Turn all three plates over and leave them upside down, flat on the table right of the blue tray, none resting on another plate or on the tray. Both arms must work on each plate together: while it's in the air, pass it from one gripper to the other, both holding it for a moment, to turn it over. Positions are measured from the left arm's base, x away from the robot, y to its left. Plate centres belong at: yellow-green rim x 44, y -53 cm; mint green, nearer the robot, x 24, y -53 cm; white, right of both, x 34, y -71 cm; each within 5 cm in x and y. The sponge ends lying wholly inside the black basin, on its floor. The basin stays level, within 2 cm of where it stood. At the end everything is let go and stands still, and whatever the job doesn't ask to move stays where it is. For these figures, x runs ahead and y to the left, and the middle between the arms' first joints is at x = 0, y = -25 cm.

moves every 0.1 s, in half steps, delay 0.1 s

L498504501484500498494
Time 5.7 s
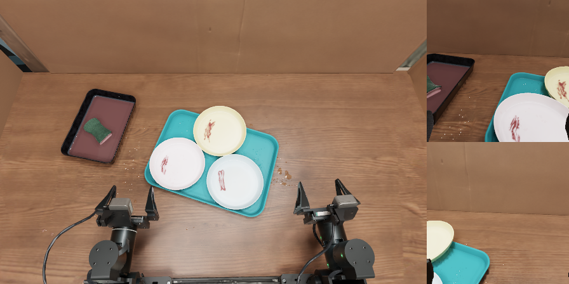C566 R571660297495505600600497505094 L450668294507511599600498493095

L496506502471500497493
L496492502463502494489
L496466506468502492492
L498464512469502489489
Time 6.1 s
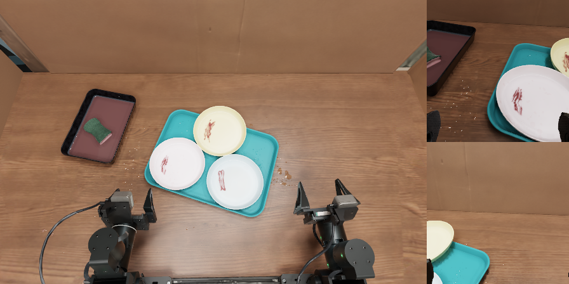C566 R571660297495505600600497505094 L449674294506534594600495495083

L499470513467502488492
L498474516468502486490
L496472521469500483493
L496474526468500481489
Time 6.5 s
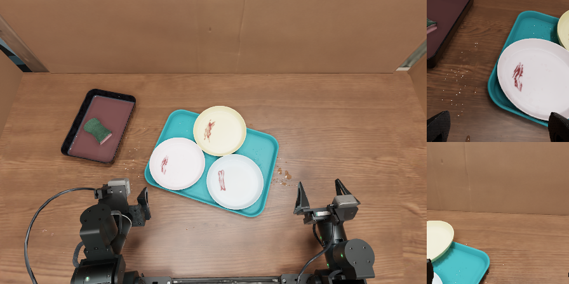C566 R571660297495505600600497505094 L448675295509558581599488498069

L497476528468500481492
L494478531470498480489
L493482534471496478492
L492482536473494477490
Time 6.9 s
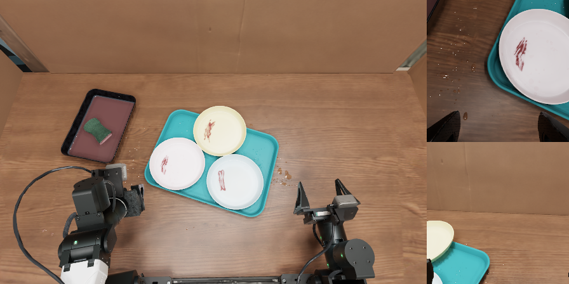C566 R571660297495505600600497505094 L447678297514577562598479504054

L492486536470494476493
L491492539470494476490
L488494542472492475492
L485498541471490473489
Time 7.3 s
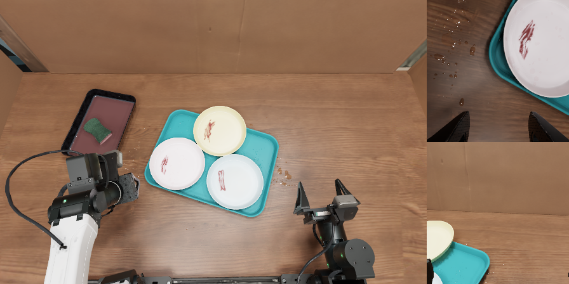C566 R571660297495505600600497505094 L445680300521587544595471513043

L485502541471490473493
L484508544473488472490
L483512542472488471492
L495518539482490477494
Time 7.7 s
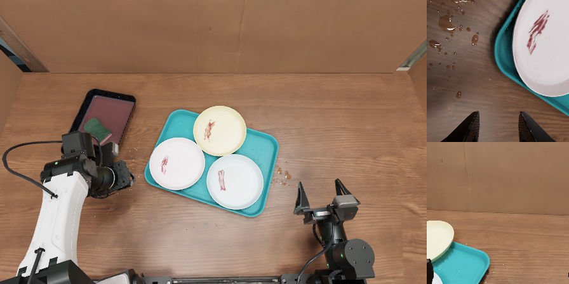C566 R571660297495505600600497505094 L443684304531592524589463526029

L505518537493492483500
L513516529499494487500
L509504527503494492500
L511502526505496496500
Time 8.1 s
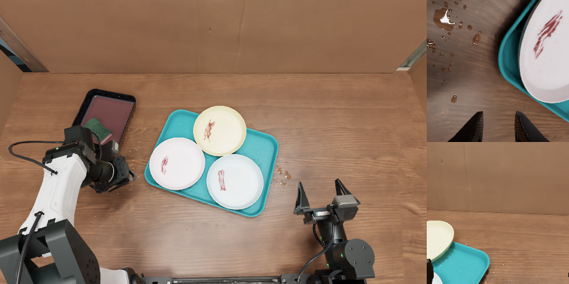C566 R571660297495505600600497505094 L442690306540591514584458535023

L512502523505498496500
L516508522
L516510517
L519512514
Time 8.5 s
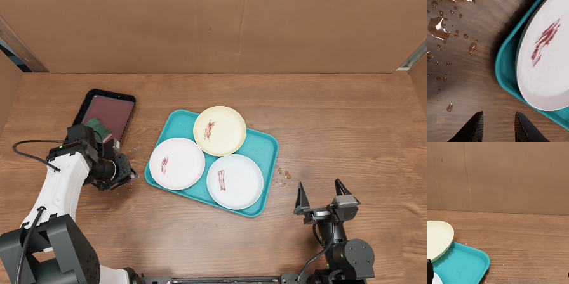C566 R571660297495505600600497505094 L443691309540590516583457535023

L519512509
L518516505
L514512503
L513508501
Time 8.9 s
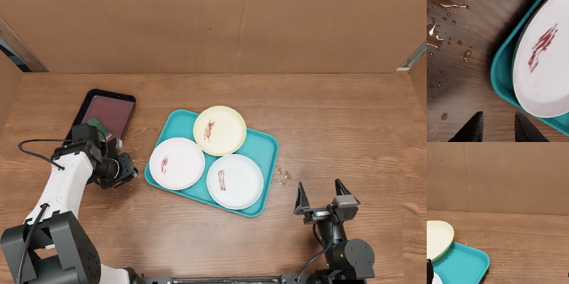C566 R571660297495505600600497505094 L444693310539590517584457534023

L512504502
L512502502
L510502502
L510502502
L510502502
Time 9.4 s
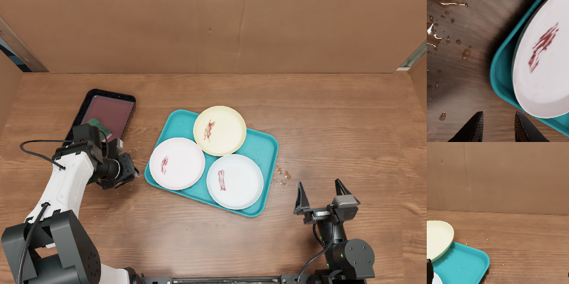C566 R571660297495505600600497505094 L444693310540590516583457535023

L507502501
hold
hold
hold
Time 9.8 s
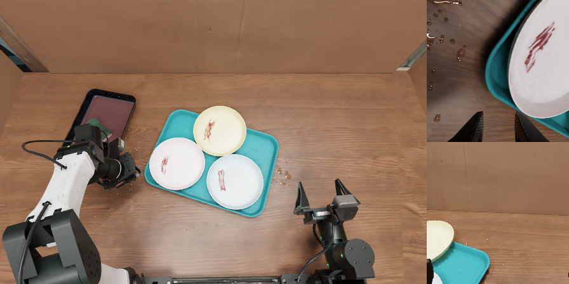C566 R571660297495505600600497505094 L445694310541590516582456535023

hold
L509516507
L520530515
L529546518
L532552519
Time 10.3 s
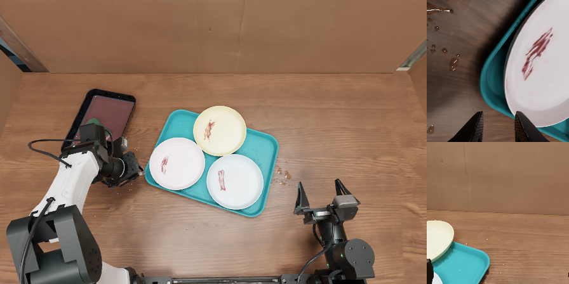C566 R571660297495505600600497505094 L448697313541589518583455533023

L530550515
L526546510497496499500
L519536505
L516530502
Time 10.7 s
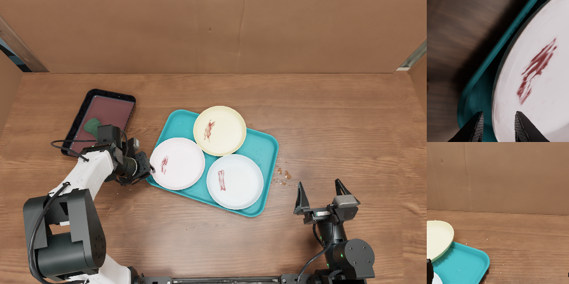C566 R571660297495505600600497505094 L453705316542589518583455533023

R496488500492498512500 L512522502
R491476499482496523500 L508518503
R487456501477496534494 L500512500499498503490
R483434501481496541494 L492508497499498503490
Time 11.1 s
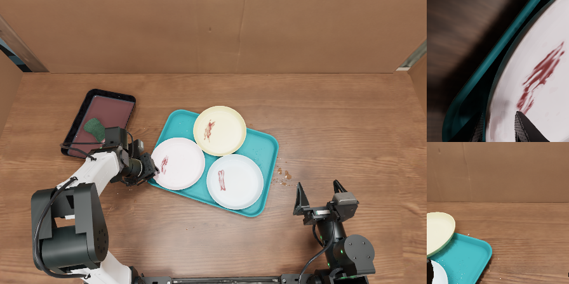C566 R571662297494514599600503505093 L455709317542589518582454534021

R482434503478498544494 L491504495499498503483
R481440506477498547500 L491502499499500503487
R480440509477500547500 L489502500
R476442510475502548500 L487504499
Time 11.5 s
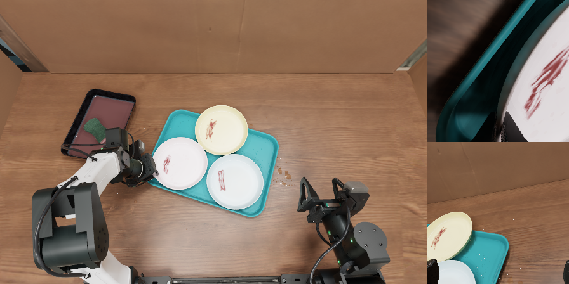C566 R570656298492527596598520503087 L456709316544588518581453535005

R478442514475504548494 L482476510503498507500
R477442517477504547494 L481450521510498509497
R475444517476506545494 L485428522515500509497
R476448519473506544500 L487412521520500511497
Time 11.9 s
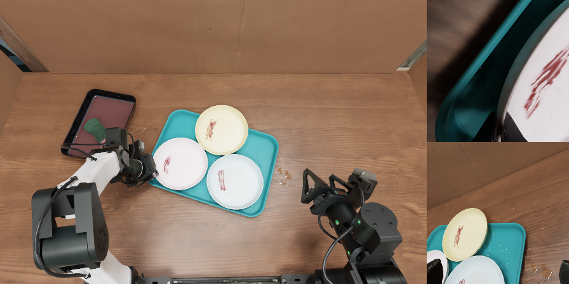C566 R568650300487543589590543493080 L456708316544588516581453535004

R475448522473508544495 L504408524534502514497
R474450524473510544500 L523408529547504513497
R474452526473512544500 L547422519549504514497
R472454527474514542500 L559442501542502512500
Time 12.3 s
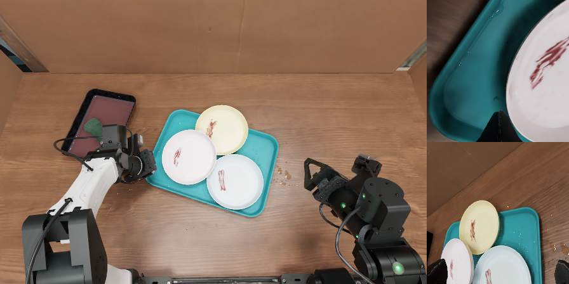C566 R566645303483556581579557478075 L458697318539587530584453525000

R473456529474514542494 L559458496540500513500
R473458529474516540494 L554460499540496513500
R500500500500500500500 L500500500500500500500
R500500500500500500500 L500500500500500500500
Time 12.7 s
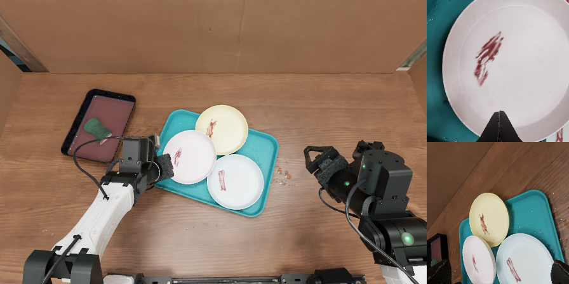C566 R564643308479566572566564461070 L470692317538580546587452510000

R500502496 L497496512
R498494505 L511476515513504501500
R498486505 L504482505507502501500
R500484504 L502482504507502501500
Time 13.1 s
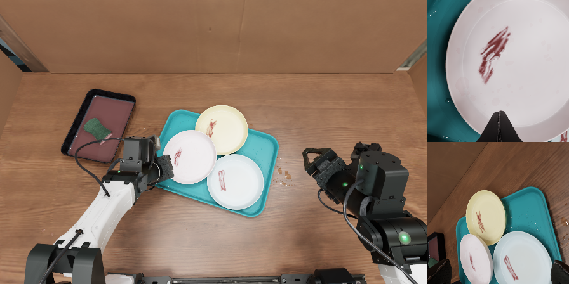C566 R564645307479567571567563461070 L470694318538581544587452512000

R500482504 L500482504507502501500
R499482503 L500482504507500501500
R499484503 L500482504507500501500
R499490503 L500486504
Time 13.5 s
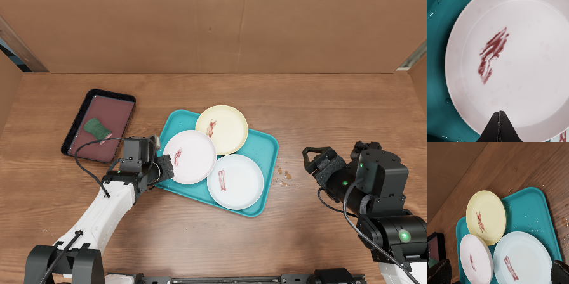C566 R564644307479567571567563461070 L470694318538581545587452512000

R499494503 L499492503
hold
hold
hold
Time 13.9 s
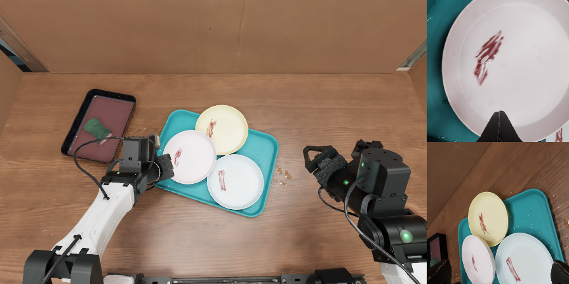C566 R564643308479566572567563461070 L470692318538580546587452511000

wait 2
L483500501494508496514
L468500501488516492508
L453498507484524487511
L454496520487532484505
L473496518494530485500
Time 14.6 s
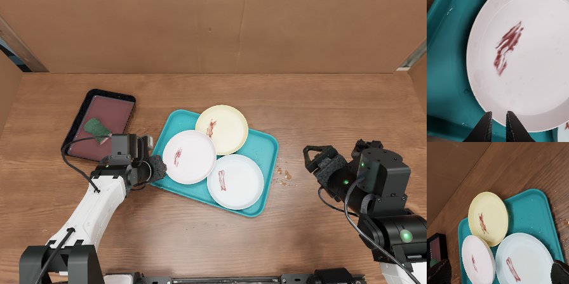C566 R564643308479566572567563461070 L463693316541584536587452512013

L481498517497530484509
L482500514496526485509
L477504517494524485505
L481504517496520486500
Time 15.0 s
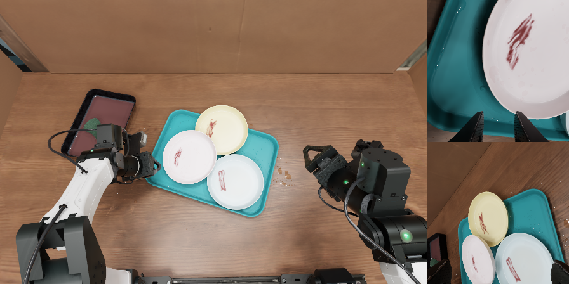C566 R564643308479566572567563461070 L458694317549584524585448505023

L486504517499518487507
L487504516499514487507
L487506514497512488500
L486508513497510488500
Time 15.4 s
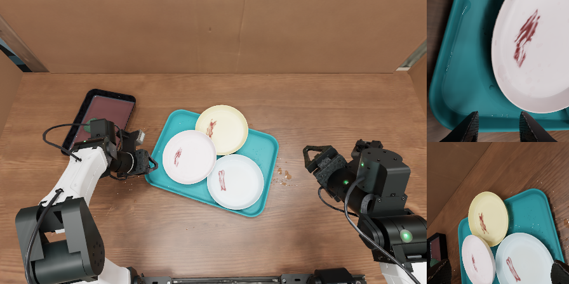C566 R563643308479566572567563461070 L456695318553583518584446500030

L486510513494510487500
L488506514497508488500
L494504516500506489500
L497500512501502491500
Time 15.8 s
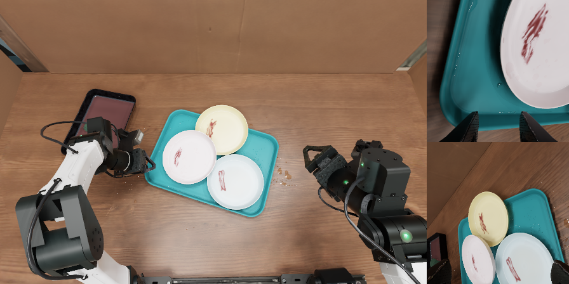C566 R563643308479566572567563461070 L454696318556582513583444497030

L498500512501500491500
L498502510499498492500
L498500510498498490500
L499500507499498492500
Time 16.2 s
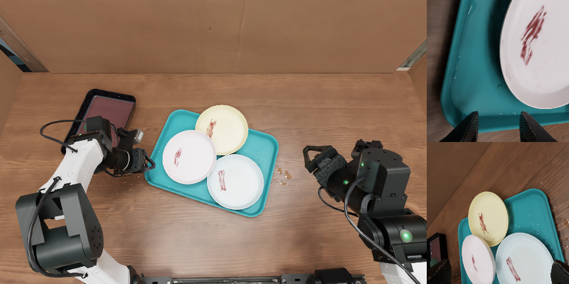C566 R563643308479566572567563461070 L453696319557581513582443496030

L501500506
L502500504
hold
hold
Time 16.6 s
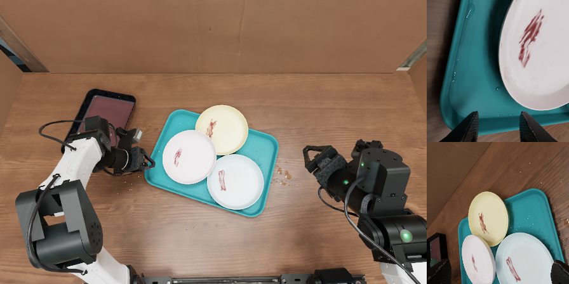C566 R563643308479566572567563461070 L453696319559580513581441497030

hold
hold
R495498509490506507500 L506514513
R491498515482514514500 L513526525501500497500
R486492523476520521500 L525540533
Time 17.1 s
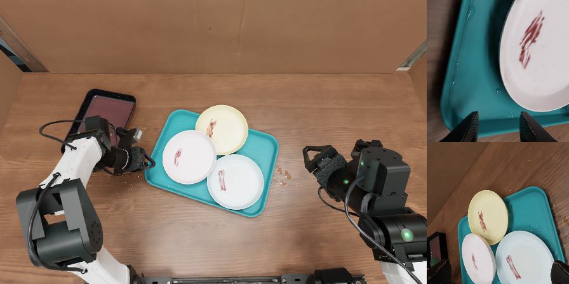C566 R563642308478568570566563459070 L453698320559580513580441497030

R488498527471526523500 L535544535
R489498531470530526494 L544540531
R489492531472532525494 L543534525497500497500
R489494529472532525495 L538528516
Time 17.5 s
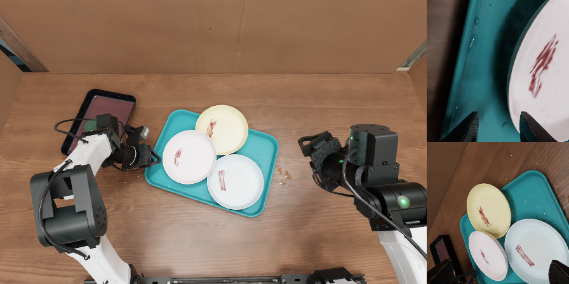C566 R560643312476577559553561441066 L457705326560579513580440495030

R487496530470530526500 L534524514
R486498528470530526495 L528518510
R484496529471528528500 L525514507
R481496528470528531495 L515510504497498499487
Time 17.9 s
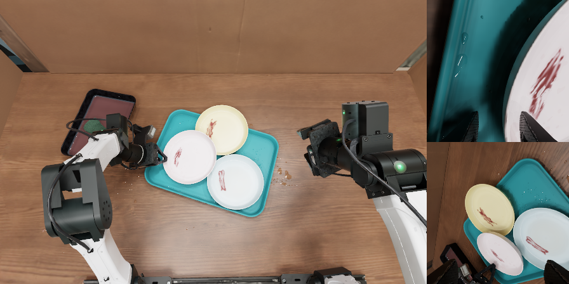C566 R558642317476584549536554424060 L461709328560579513580440495030

R479496527470528531500 L511510500497498499487
R480496528468528531500 L508508499497498499477
R480496528468528531500 L508504499497498499483
R480498528470528531495 L507506497
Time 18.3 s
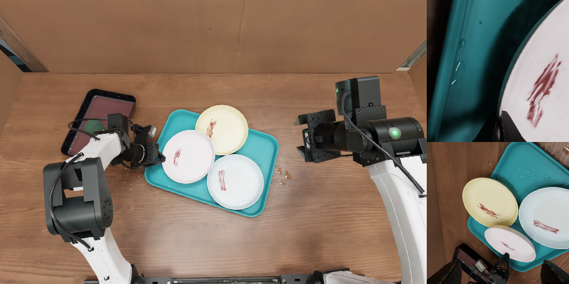C566 R555641320471588539521545413056 L461710329561578513579439496003

R483498527471528528495 L507506497
R491500519479520522500 L506480504501498502500
R498502512488514514500 L506454508505500502500
R503502503495508509500 L506434508510500502499
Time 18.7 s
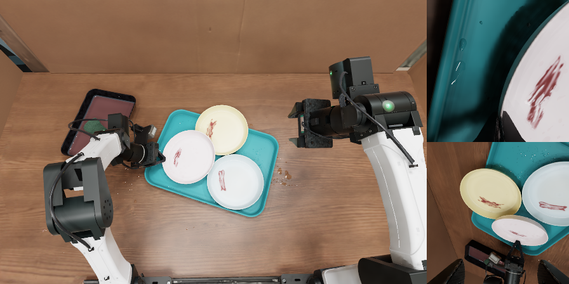C566 R552641325464589529504533406052 L461709329561578513579439497003

R505502502496506506500 L507414510517498504499
R505502502497504503500 L521404508534496507499
R507502501 L538406503543492508499
R505504502 L556426483541490509499
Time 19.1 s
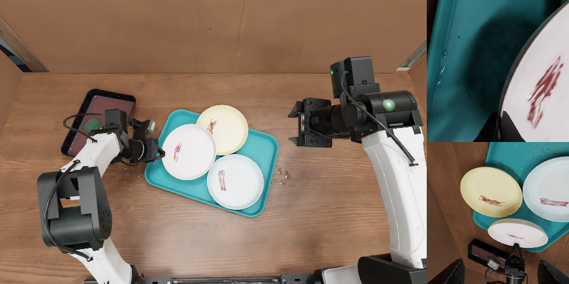C566 R552641325463588529501532405052 L463700331560577523580441490003

R503504501 L562448471534488507499
R500504500 L561462469532484508499
R500504500 L558466473534482509499
L556468474534480509499
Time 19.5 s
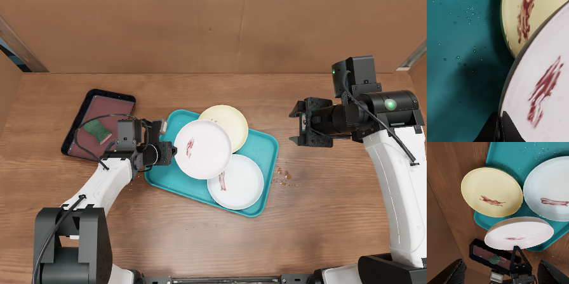C566 R552641325463588529501532405052 L473692331557571541582447478003

L553470477534478509499
L550470480536476508499
L547472482537474510499
L541470484540474511499
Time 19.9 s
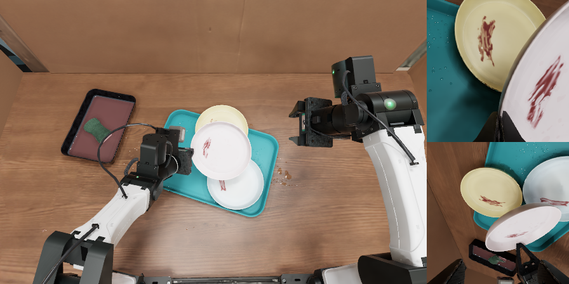C566 R552641325463588529501531405052 L486687328554560559584456469002

L538470488542472510499
L535468491544472511499
L533470490542470512499
L531478491540470513499
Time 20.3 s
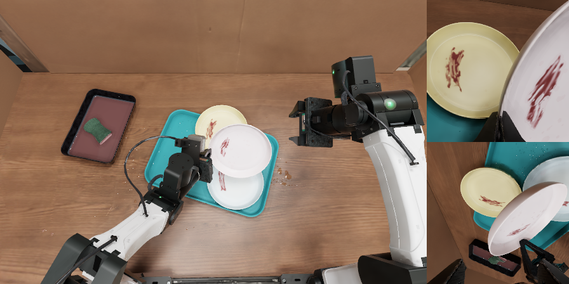C566 R552641325463588529500531405052 L502679326550541577586468461002

L525490492539468514499
L500504496523472514499
L496504495522474516499
L497494497526476515499
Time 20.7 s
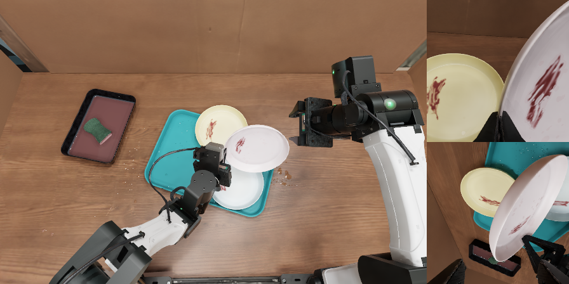C566 R552641325463588529500531405052 L511676325543524587589477462002

L508492492526480515499
L499500494517482514499
L495494498514482513499
L496484500515484509499
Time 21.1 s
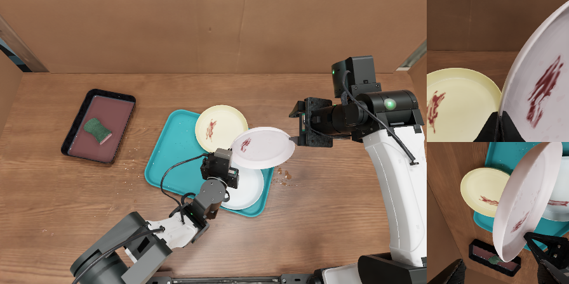C566 R552641325463588529500531405052 L515675324538515591592485464002

L500480500516486506499
L503478501515488504499
L503478503515488504499
L505476502515488504499
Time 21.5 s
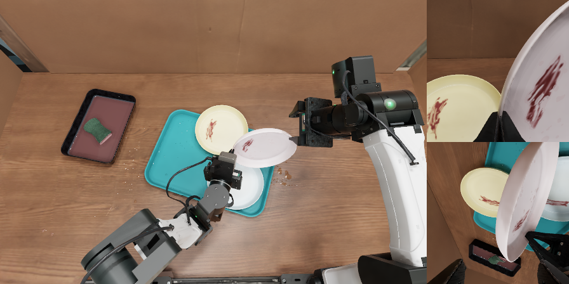C566 R552641325463588529500531405052 L516674323536511593593489465002

L505478502514488503499
L498480501510490502499
L494486502506490504499
L490484502505492502499
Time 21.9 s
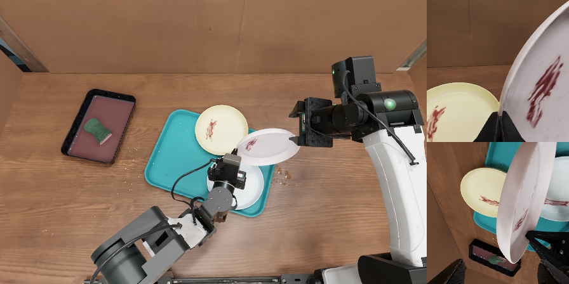C566 R552641325463588529500531405052 L518673323534506594594492466002

L492484501504492500499
L494486501504492498499
L494484502504492498499
L494486502504494498499
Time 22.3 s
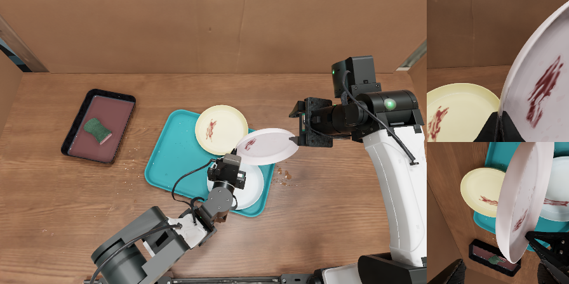C566 R552641325463588529500531405052 L518673323533506594594494468002

L496488502
L497490499
L500492500
L500492500
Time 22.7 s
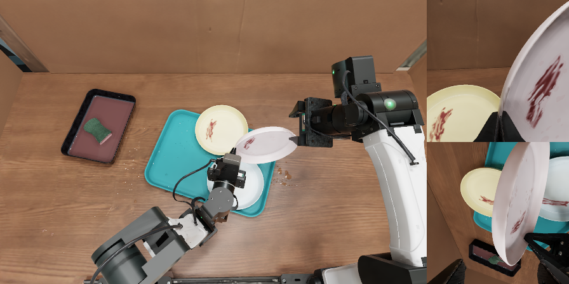C566 R552641325463588529500531405052 L517672323530505595595494470002

L500492500
L500494500
L500494500
L500494500
L500494500
L502494499
L502494499
L500496500
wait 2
